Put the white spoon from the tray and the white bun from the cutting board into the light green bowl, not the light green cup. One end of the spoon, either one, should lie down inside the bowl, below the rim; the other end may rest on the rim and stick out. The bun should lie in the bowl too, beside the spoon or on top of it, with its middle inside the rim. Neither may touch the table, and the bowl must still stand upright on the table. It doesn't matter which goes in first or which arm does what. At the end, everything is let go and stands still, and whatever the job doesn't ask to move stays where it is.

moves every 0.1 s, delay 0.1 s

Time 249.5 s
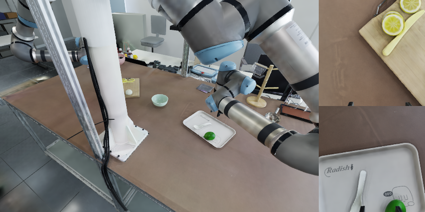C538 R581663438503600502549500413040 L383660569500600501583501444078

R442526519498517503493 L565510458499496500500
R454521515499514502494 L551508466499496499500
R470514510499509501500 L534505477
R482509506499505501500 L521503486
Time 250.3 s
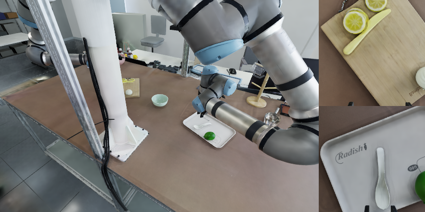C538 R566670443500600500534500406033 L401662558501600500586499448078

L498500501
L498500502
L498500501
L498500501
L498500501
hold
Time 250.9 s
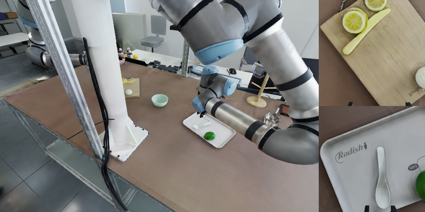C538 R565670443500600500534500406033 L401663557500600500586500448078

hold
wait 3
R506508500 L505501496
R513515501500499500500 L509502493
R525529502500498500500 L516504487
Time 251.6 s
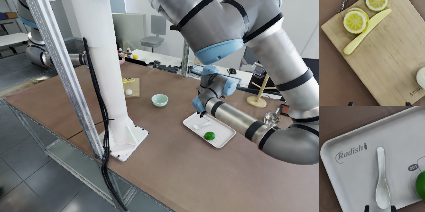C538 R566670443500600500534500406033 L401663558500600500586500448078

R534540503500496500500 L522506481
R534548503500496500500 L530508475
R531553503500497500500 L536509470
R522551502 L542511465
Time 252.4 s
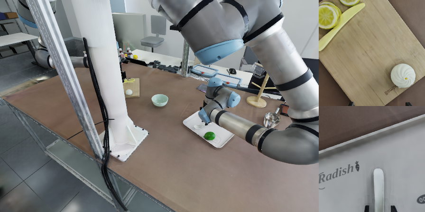C538 R577690444500600500537500407033 L416666545501600500586499448078

R499517500500500500494 L535510469
R499510500500500500466 L528508475
R498507500500500500466 L523507480
R498504501500500500472 L515505486
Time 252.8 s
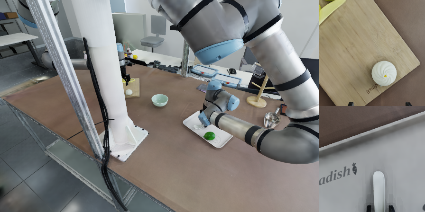C538 R578695444500600500537500407027 L425668538501600500586499448078

R498503501500500500473 L509503491
R498502500500500500485 L505502494
R499502500500500500485 L503501496
R499502500500500500485 L501501497
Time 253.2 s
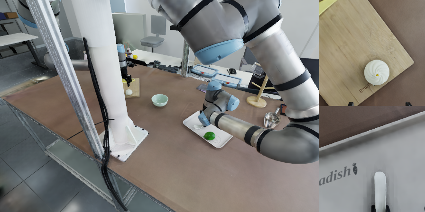C538 R578695445500600500537500407015 L428669536501600500586499448078

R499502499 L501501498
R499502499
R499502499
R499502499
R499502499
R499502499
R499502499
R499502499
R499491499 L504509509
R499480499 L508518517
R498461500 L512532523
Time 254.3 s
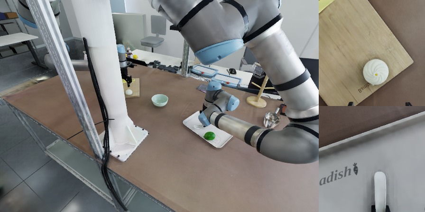C538 R578695445500600500537500407015 L428670535500600500586500448078

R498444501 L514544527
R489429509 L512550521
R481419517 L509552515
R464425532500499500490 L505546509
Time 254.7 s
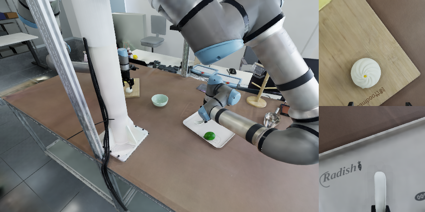C538 R576681446500600500537500407015 L431681541500600500586500448078

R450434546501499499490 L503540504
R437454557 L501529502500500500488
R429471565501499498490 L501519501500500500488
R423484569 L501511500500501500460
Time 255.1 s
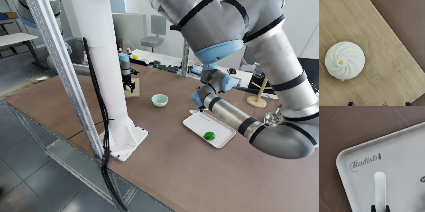C538 R567668455501600500538500407015 L432689543500600500586500448078

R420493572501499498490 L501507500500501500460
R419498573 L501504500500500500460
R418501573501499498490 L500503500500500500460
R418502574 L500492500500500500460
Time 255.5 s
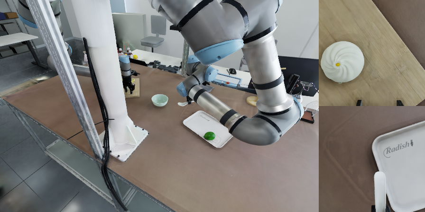C538 R549665472503600501539500408015 L432692543500600500585500448047

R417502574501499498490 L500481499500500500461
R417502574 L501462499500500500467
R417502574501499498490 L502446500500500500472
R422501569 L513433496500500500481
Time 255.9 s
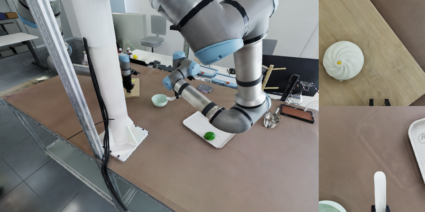C538 R529666490504600502539500408015 L432688542500600500585500448013

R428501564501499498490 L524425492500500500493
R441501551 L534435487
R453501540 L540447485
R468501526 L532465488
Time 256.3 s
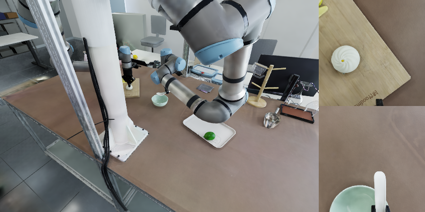C538 R513666506506600503540500408015 L437672541500600500585500448000

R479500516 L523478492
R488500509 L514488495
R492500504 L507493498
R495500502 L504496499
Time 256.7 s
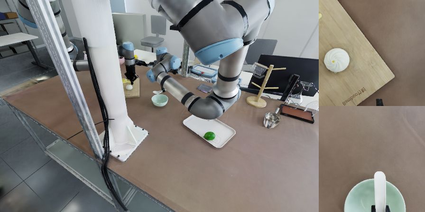C538 R507666511506600503540500408015 L443666538500600500585500448000

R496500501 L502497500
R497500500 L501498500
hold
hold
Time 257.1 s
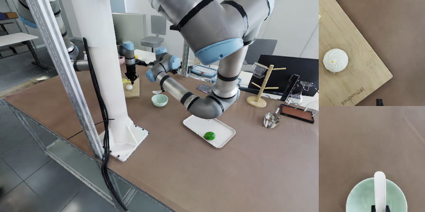C538 R506666511506600503540500408015 L444665538500600500585500448000

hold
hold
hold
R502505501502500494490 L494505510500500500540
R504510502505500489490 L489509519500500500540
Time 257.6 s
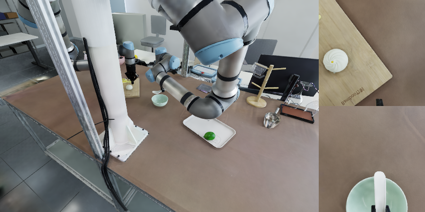C538 R506666511506600503540500408015 L444665538500600500585500448000

R507519504509500478490 L483515530500500500540
R509527506513500470490 L478520539500500500540
R510531506515500466490 L475522545500500500540
R509532506515500465490 L473524548500500500540
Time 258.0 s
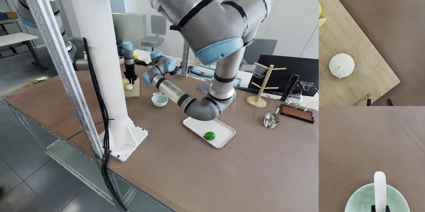C538 R507671512521597509540500408015 L441668544500600500585500448034

R508534505512500474490 L472525549500500500535
R507537505508500482490 L472526550500500500536
R505535503504500490490 L475533544500500500529
R504533503502500495490 L478539539500500501516
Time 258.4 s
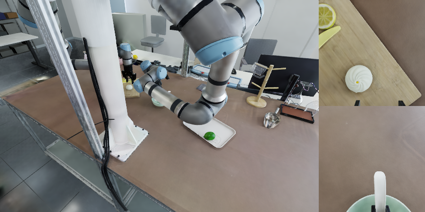C538 R510680513544588519540500408015 L434674557501600500585500448072

R502524501501500498515 L484544527
R501517501500500499515 L489546518
R501510500500500500515 L493542510
R502505499500500500515 L496538504
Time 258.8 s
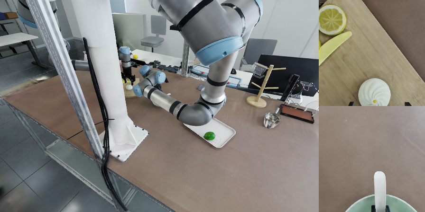C538 R510685514546587520540500408023 L430684563500600500585500448076

R499491498500500500506 L497528501500500500490
R496479497 L498520500500500500490
R494457493498500504500 L499513499500500500460
R493439489496500508500 L499509499500500500460
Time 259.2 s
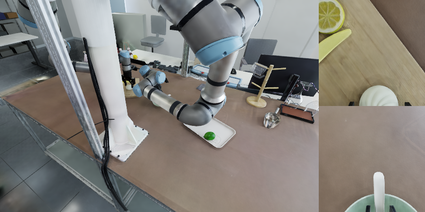C538 R510684514546587520540500408029 L430690564500600500585500448073

R509433474494500513500 L499507499500500500460
R527433461492500517500 L499505499500500500460
R549449445492500519500 L499494499500500500460
R566464435491500519500 L499483499500500501460
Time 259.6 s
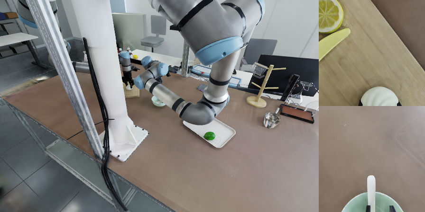C538 R511669509537591516540500408029 L430691564501600500585500448049

R576476429492500519500 L499465498500500501460
R582483426492500518500 L501448499500500501460
R584486424492500518500 L510435492
R585487424492500518500 L520427484
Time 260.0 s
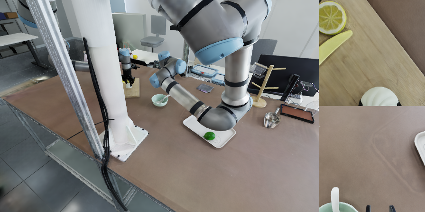C538 R528663492522597509540500408029 L430684564500600500585500448049

R581489427493500517500 L529437477
R576489431493500516500 L535449473
R562491443495500513500 L527466478
R550492454496500511500 L519480485
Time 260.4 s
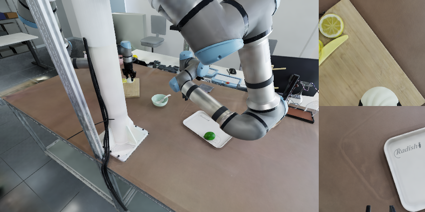C538 R547660475508600503540500408029 L436669559500600500585500448049

R533494470497500507500 L511490490
R521496481498500505500 L506496494
R512498490 L503499496
R506499495 L502500497
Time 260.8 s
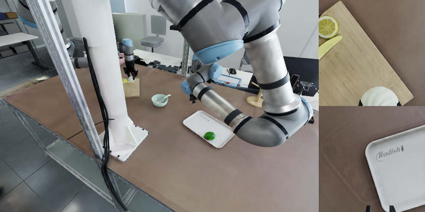C538 R556659466501600500540500408029 L439665557500600500585500448049

R504499498 L501500498
R502499499
hold
hold
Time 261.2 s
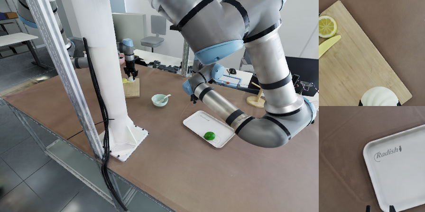C538 R557659465500600500540500408029 L440665556500600500585500448049

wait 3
L508501494500503500490
L516501487500505500490
L532501473500511500490
L545502461500515500490
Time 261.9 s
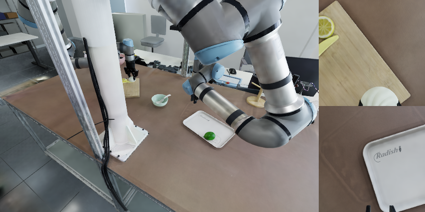C538 R558659465500600500540500408029 L441665555500600500584500446049

L559502449500520500490
L569502440500523500490
L576502434500525500490
L580502431500526500490
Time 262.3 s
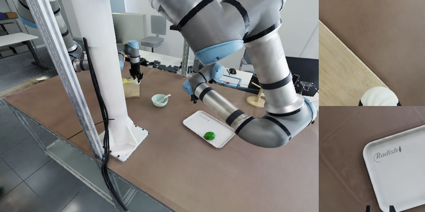C538 R558659465500600500540500408029 L454665544500600500575500434049

L582502429500527500490
L583502429500527500490
L578502433500526500490
L573502437500524500490
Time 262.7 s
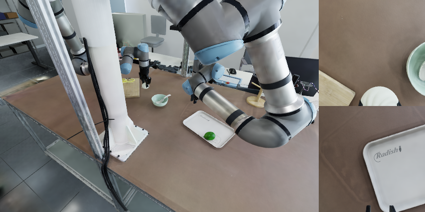C538 R557659465500600500540500408029 L473666527500600500559500419049

L559501448500520500490
L547501458500516500490
L531501472500511500490
L519501483500506500490
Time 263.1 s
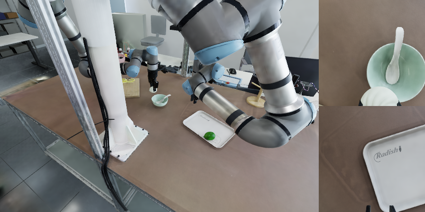C538 R557659465500600500540500408029 L489666514500600500544500410049

L511501491500503500490
L506500495
L503500498
L502500499
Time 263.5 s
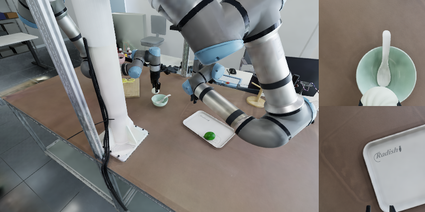C538 R557659465500600500540500408029 L492666511500600500541500409049

hold
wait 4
L504508497
L509515495
L513527492500499500490
